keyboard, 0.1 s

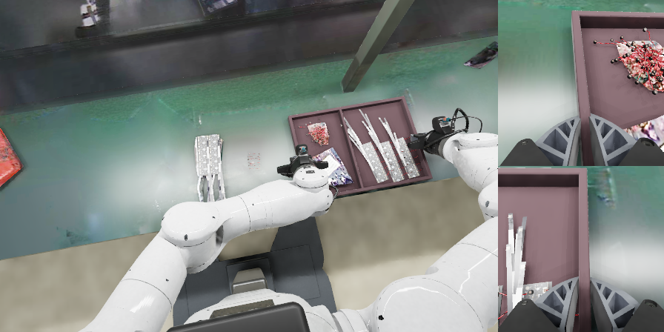R 542 937 342, -9 85 52, 98 -1 18, 10. L 157 937 277, 2 81 58, 99 -10 10, 13. Camera 958, 0 97 26, 100 0 0

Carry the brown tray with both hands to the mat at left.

R> a15 r16 s2 x10 L> a15 r16 s2 x13
